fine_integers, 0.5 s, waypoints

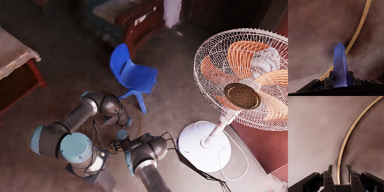R 305 321 29, 4 4 -100, 63 78 5, 35. L 665 574 62, 61 21 -77, 37 78 51, 38. Camera -142 -61 1676, 49 23 -84, 42 -91 0
30539,32126,2879,10407,29401,730,3540,66526,57392,6212,7159,24163,5336,3772

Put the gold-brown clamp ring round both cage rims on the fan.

30587,31974,1731,10401,29385,726,3519,66527,57395,6212,7159,24162,5336,2543
